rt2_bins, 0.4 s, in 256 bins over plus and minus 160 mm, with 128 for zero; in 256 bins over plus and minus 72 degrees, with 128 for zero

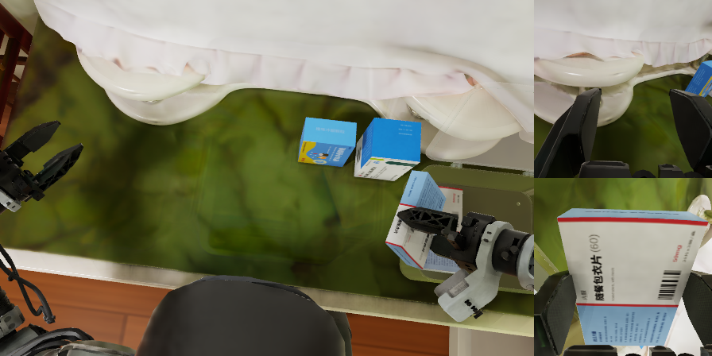R 217 -176 151, 21 65 -73, 28 67 68, 65. L 254 304 167, 81 -57 -10, -54 -81 22, 50. Camera 121 7 702, 23 4 -97, 17 -99 0

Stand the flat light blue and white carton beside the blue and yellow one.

0 132 200 120 179 176 109 75 128 128 128 128 128 128 100
